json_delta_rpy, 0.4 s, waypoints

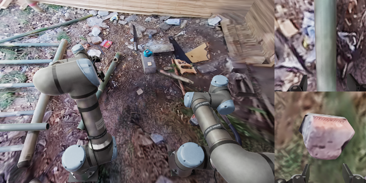R 255 -481 128, -14 -13 -98, 84 -54 -5, 58. L 604 250 71, -9 -29 -95, -31 -90 31, 69. Camera -196 -3 1070, 57 -3 -82, -3 -100 1

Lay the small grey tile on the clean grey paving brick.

{"right": {"position": {"x": 5.5, "y": 2.2, "z": 0.1}, "rotation": {"roll": 0.0, "pitch": -0.1, "yaw": -0.2}}, "left": {"position": {"x": -4.7, "y": 1.7, "z": -0.7}, "rotation": {"roll": -0.3, "pitch": 0.4, "yaw": 0.5}}}
